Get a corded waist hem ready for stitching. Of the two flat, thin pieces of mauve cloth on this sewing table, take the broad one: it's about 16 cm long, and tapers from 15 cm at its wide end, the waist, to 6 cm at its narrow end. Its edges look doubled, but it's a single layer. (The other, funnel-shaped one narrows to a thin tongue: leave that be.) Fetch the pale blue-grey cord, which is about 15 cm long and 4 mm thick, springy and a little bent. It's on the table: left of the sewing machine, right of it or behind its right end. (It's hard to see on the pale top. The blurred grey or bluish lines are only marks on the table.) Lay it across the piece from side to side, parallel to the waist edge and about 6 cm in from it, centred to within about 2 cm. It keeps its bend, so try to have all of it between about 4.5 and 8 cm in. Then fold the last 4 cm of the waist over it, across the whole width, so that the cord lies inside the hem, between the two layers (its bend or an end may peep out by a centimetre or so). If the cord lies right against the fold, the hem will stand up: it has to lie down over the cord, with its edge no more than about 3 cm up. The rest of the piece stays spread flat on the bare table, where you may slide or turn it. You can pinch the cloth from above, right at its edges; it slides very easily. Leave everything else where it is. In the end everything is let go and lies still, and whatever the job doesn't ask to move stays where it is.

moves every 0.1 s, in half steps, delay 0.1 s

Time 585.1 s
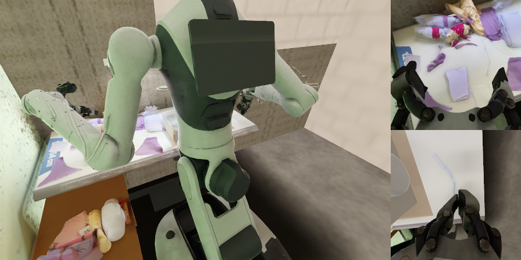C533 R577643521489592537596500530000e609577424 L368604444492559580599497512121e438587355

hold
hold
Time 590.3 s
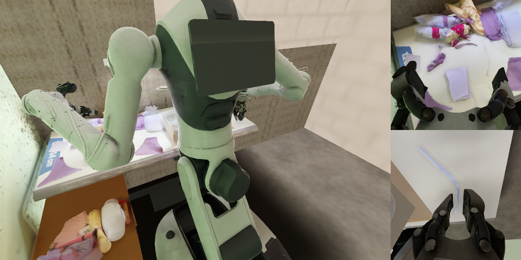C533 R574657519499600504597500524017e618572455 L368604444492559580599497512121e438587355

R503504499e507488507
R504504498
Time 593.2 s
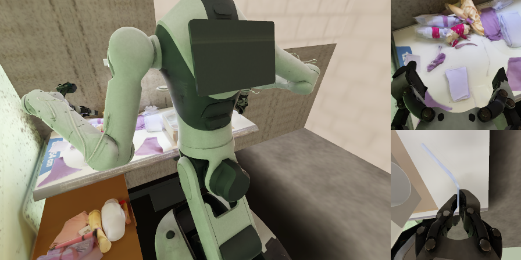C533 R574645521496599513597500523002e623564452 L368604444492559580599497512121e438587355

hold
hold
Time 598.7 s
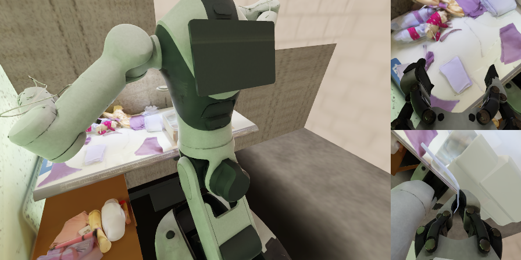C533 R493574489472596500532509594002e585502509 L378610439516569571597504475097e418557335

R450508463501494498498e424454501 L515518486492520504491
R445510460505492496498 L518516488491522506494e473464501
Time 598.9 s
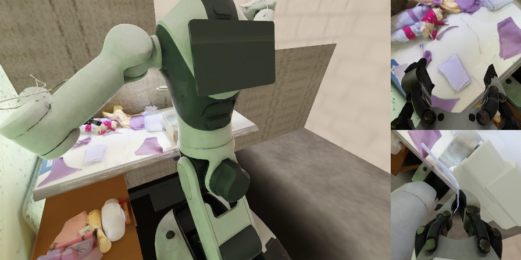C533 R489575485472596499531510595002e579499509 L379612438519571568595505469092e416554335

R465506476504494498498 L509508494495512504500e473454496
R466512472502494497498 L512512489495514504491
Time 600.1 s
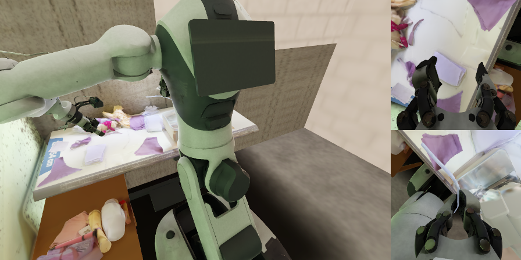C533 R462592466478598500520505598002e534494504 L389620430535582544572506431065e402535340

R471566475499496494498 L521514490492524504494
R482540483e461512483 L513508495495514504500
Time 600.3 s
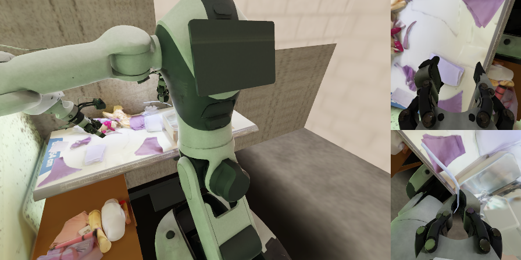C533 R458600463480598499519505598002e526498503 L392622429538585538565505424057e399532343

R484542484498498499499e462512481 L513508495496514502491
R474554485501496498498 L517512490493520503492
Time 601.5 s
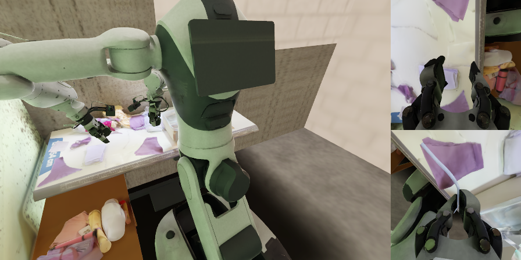C533 R446630454485599495514507599002e506520494 L399627424540590517539500408041e393527351

R495536489
R491534492498498499498
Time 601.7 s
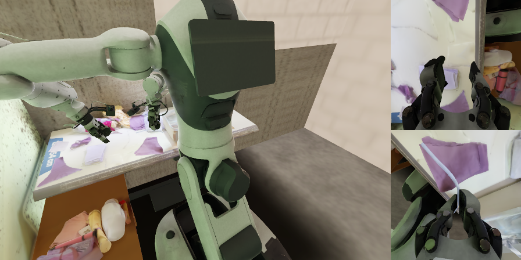C533 R446634452486599495513507599002e504523492 L399627424540590517539500408041e393527351

R492534490
R495528494
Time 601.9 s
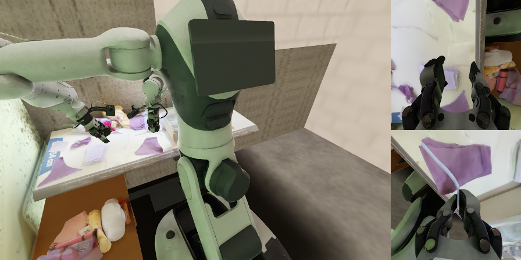C533 R445638451487599494513508599002e503525491 L399627424540590517539500408041e393527351

R497524493498498499498
R496518495
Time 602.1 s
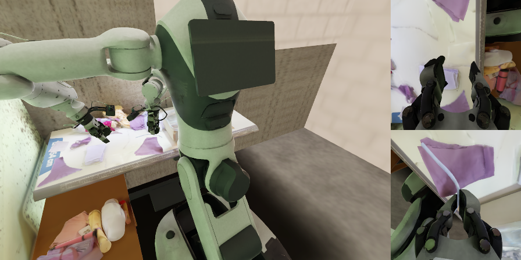C533 R444640451487599494512508599002e502527490 L399627424540590517539500408041e393527351

R497514498
R498514496
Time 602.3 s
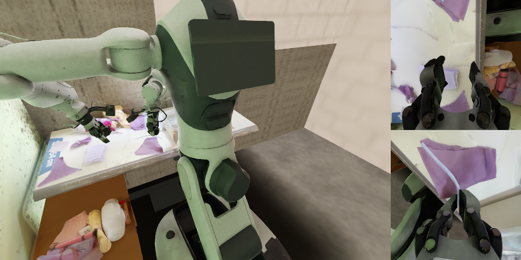C533 R444642450487599493512508599002e501529489 L399627424540590517539500408041e393527351

R498514496
R498514496
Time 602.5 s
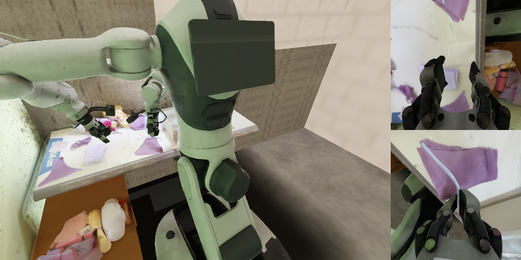C533 R444643450487599493512508599002e501529489 L399627424540590517539500408041e393527351

R497512498498498499498
R498506499
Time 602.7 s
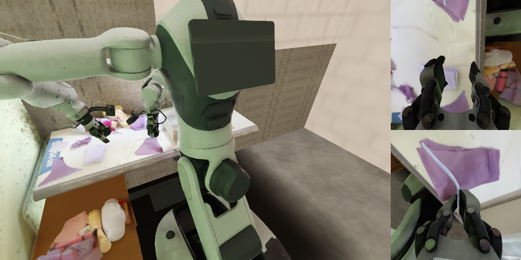C533 R443644449488599493512508599002e501531488 L399627424540590517539500408041e393527351

hold
hold
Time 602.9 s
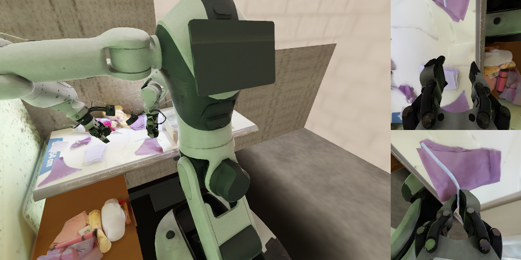C533 R443644449488599493511509599002e500531488 L399627424540590517539500408041e393527351

hold
R502532501
R503562499497498501498
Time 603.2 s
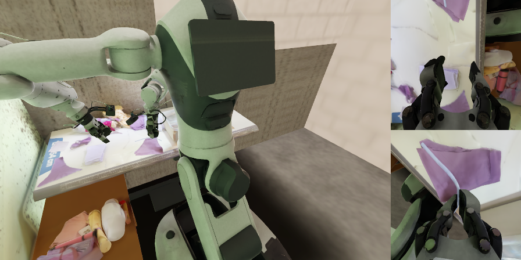C533 R443645450488599493511509599002e500532488 L399627424540590517539500408041e393527351

R504546498
R501530498
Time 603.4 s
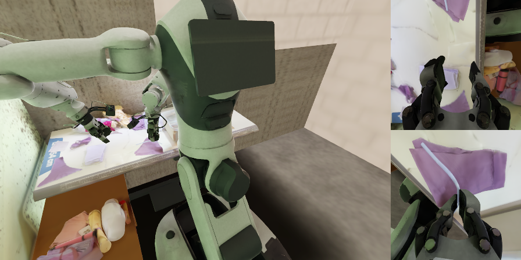C533 R444651449488599492511510599002e500536487 L399627424540590517539500408041e393527351

R497526501
R500520500500500500516
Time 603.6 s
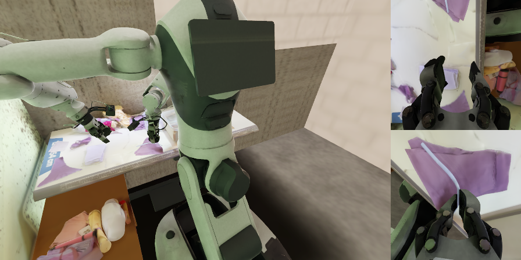C533 R444654449488599491511510599002e499537486 L399627424540590517539500408041e393527351

R500506500500498500516
R498500499500500500512
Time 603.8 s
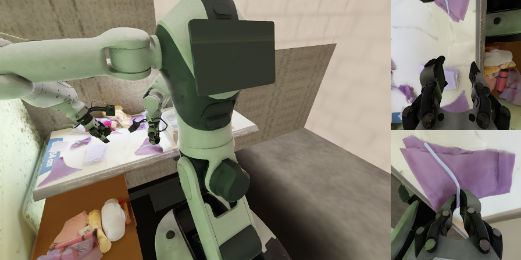C533 R444655449488599491510510599010e499538485 L399627424540590517539500408041e393527351

hold
hold
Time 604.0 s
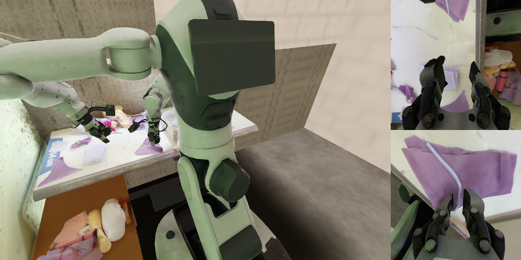C533 R444655449488599491510510599017e499538485 L399627424540590517539500408041e393527351

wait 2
R501470503500500500505
R499440504501500503505
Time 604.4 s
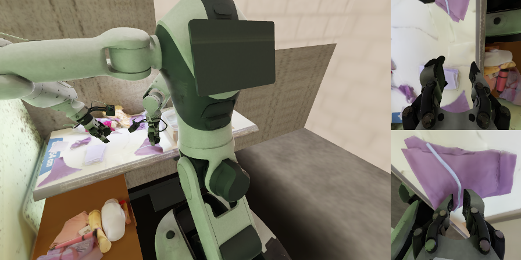C533 R444655449488599491510510599018e499537485 L399627424540590517539500408041e393527351

R497452505
R499452512501500503511
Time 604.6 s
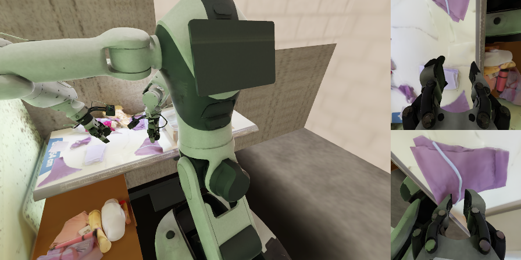C533 R444649449488599491510510599021e499533487 L399627424540590517539500408041e393527351

R504440515502500504510
R502426518504502505507
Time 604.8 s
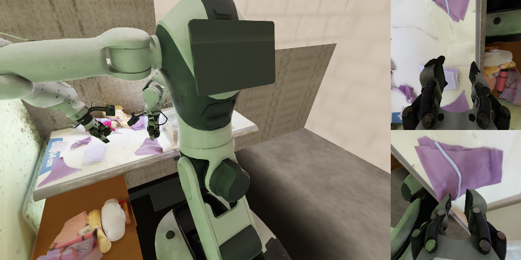C533 R444644450487599491510510599027e500529488 L399627424540590517539500408041e393527351

R502426518502502504512
R501426520502500504511e530458530
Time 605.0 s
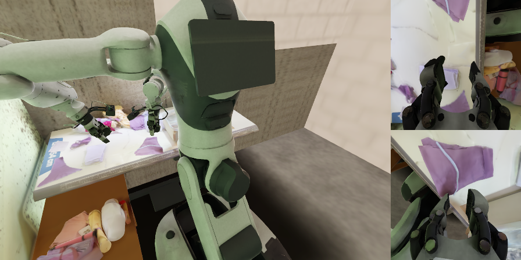C533 R444639451486599493510509599031e502524490 L399627424540590517539500408041e393527351

R503428521504500505507e534462532
R505428521501502506512
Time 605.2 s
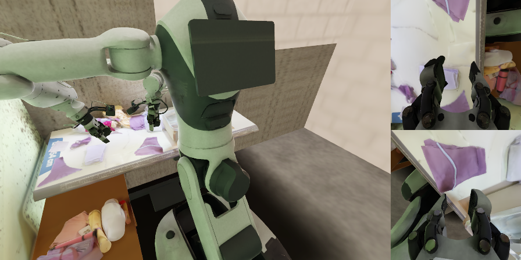C533 R445630454484599494510508599041e505519493 L399627424540590517539500408041e393527351

R509428523501502506511
R508428527501502506507
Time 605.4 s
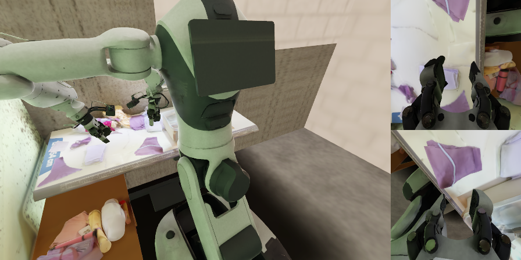C533 R445625455483598494510508599045e508516495 L399627424540590517539500408041e393527351

R511430530501502506511
R514432533503502507510
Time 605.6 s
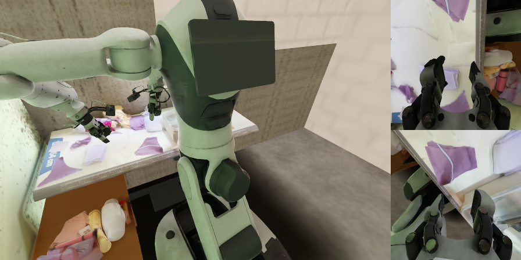C533 R447616458481598495511507599053e512510498 L399627424540590517539500408041e393527351

R516434533503502507507e550466527
R518434534501502506511e555468525
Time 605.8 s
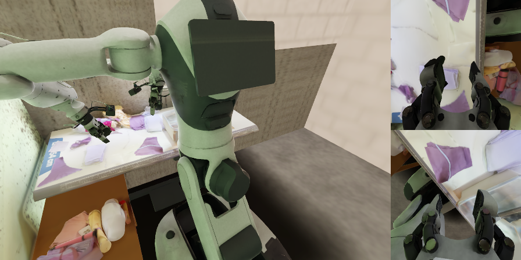C533 R448611461479598496511507599060e516506499 L399627424540590517539500408041e393527351

R518434534501502506510
R519434537503502507506
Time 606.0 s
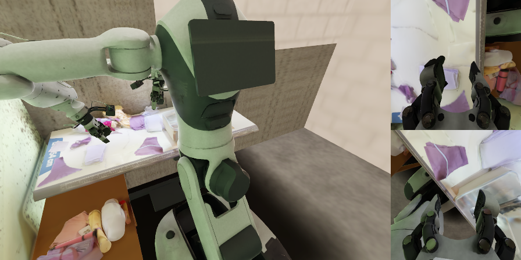C533 R450604465477597497512506599067e522502502 L399627424540590517539500408041e393527351

R518436534501502506511 L527508506499506504495
R518438534501502506510 L556518514498512506495
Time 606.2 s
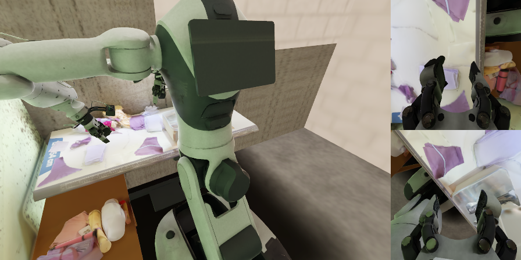C533 R452599467476597498513506599070e526499503 L399627424540590517539500408041e393527351

R515438535503502507507 L578520514497516505500
R511458522 L553514504498510503500
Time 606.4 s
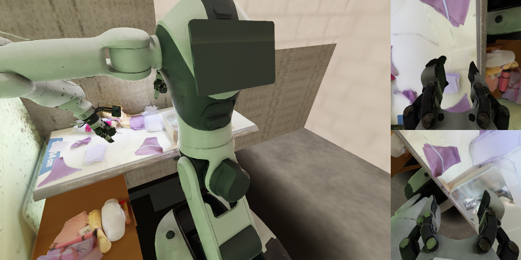C533 R454591471474597498513505599080e533495504 L404629427537592515534501406037e391527353

R511458522501500506510 L554514506498510503495
R518450527499500504510 L564520509497512505495
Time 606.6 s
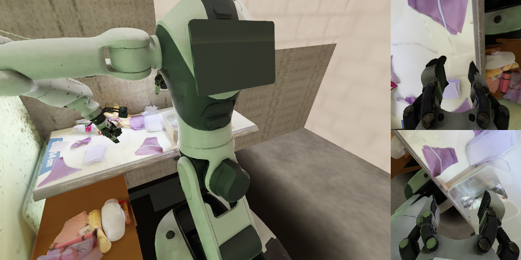C533 R455587474473596499514505599082e537492504 L409630428536592513531501405036e390526356

R517438536501502506506 L578520510497516505500
R510456524 L553514504496512502500
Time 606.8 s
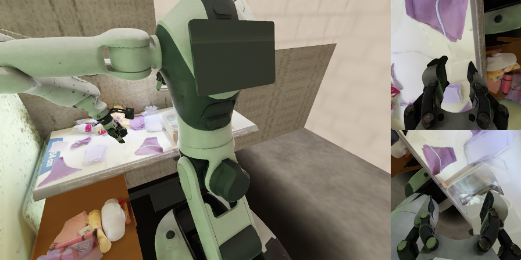C533 R457582477472596499514505599089e541490504 L416632430534593511527502404033e388526360

R503480509 L553514504496512502495e477478566
R502496501 L561520510497512508495e475470594
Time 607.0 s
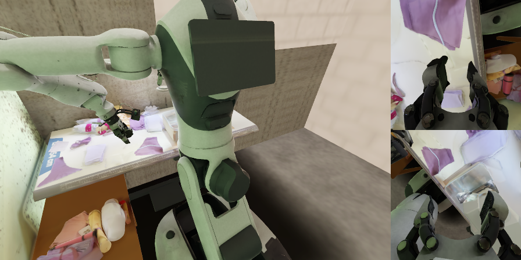C533 R458579479470596500515505599090e545489504 L421634431534594509524501403032e386525366

L564518505494516508500
L548514504497512505500
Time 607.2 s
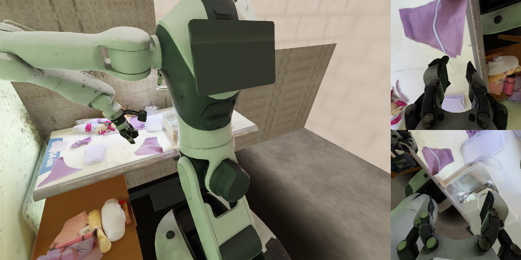C533 R458578479470595499514505599090e545488504 L427636432531595507520501402028e384522375

Re501488491 L539520500498510503495
Re501488491 L534522504498508503495
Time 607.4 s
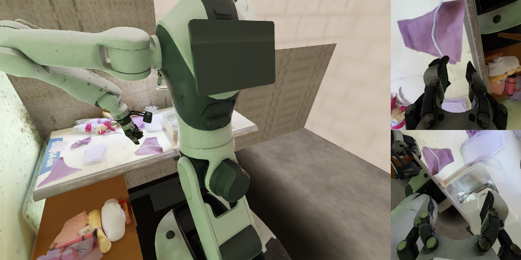C533 R458578479470595499514505599090e545488504 L430637433529595506516501401028e383522381

L532520503497506505500e499492579
L524518504498504503500e503488574
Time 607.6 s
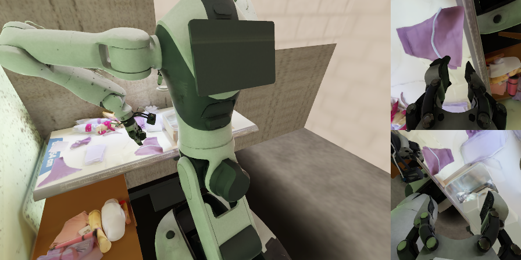C533 R458578479470595499514505599090e545487503 L434639433528596505514501401024e382522387

L517514497498506503500
L511512498
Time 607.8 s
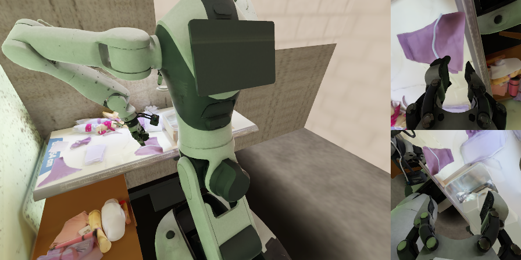C533 R458578479470595500514505599090e545487503 L437641435527596504512501401024e382521395

L511510498498502503500
L509508501e507490546
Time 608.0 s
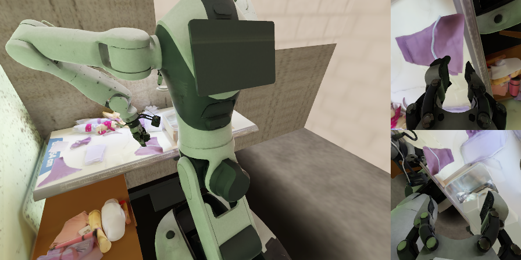C533 R458578479470595499514505599090e545487503 L438643434526597503511501401024e383521398

L511508502e510486550
L505508496498504503500
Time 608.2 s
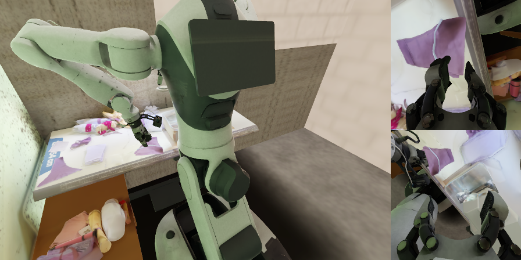C533 R458578479470595499514505599090e545487503 L439643435525597504511501401024e383521401

L507508497
L506506499
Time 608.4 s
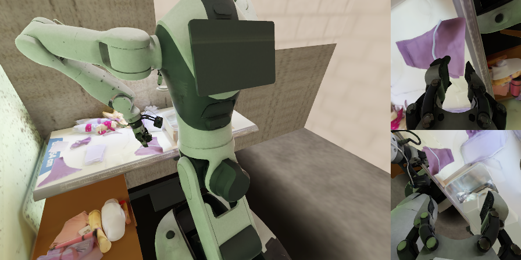C533 R458578479470595499514505599090e545487503 L440644435524597503510501400024e384520406

Le506492519
Le506490516
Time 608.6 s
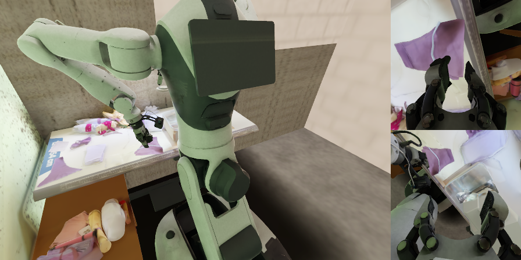C533 R458578479470595499514505599090e545487503 L441645435524597503510500400024e384520407

L496500495
L497500498
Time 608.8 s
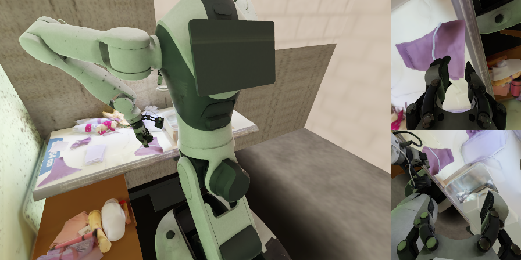C533 R458578479470595499514505599090e545487503 L441645435524597503509500400024e385520409

hold
hold
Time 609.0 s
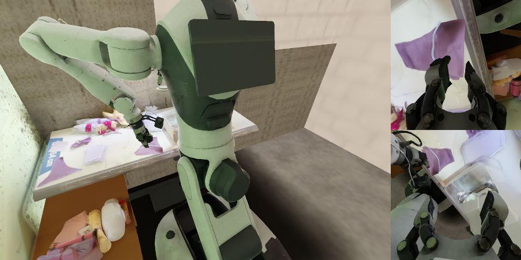C533 R458578479470595499514505599090e545487503 L440645435524597503509500400024e385520409

L500518493
L501532488
L504534483
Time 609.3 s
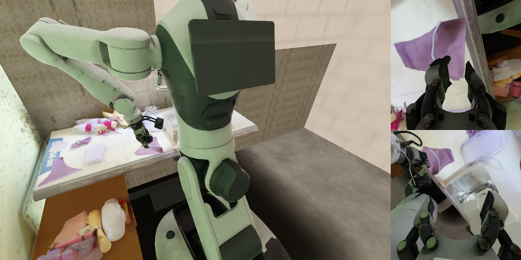C533 R458578479470595499514505599090e545487503 L440647435524597503510501401024e385521409

L503528488e511508537
L502522489e515500542
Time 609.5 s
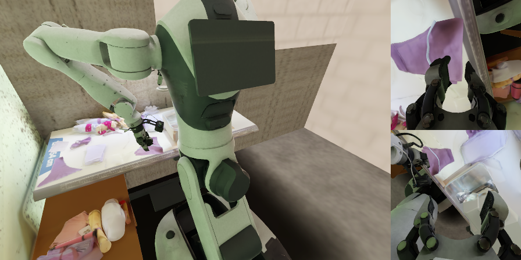C533 R458578479470595499514505599090e545487503 L441650434524597503510501401024e386523411

L498514492
L498512496
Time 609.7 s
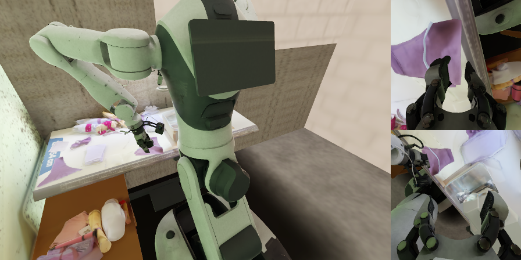C533 R458578479470595499514505599090e545487503 L441652433524597503510500400024e387523415

L501512498
L501512498e515498532
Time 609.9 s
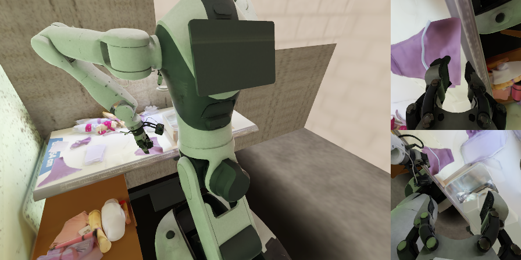C533 R458578479470595499514505599090e545487503 L440653432524597503510500400024e387523416

L503512499e516496537
L498512496
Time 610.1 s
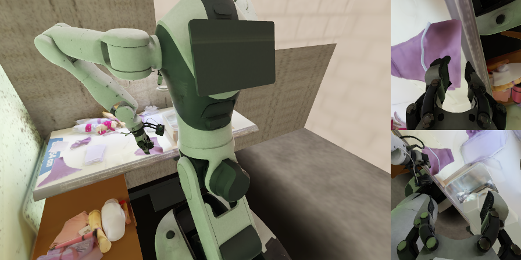C533 R458578479470595499514505599090e545487503 L441654433525597503510500401024e388524418

L498512496
L501508496500500500476
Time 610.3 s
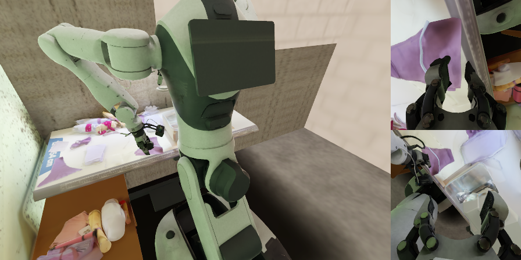C533 R458578479470595499514505599090e545487503 L441655433524597503510500400024e389524420

L501504498500500500476e507498514
L501502498500502500488e507496514
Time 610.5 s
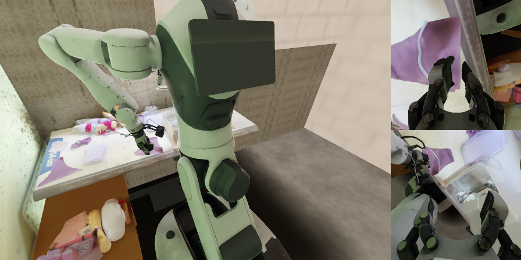C533 R458578479470595499514505599090e545487503 L441656432524597503510500401010e389524421

L498500499499502502493
L498500499500500500493
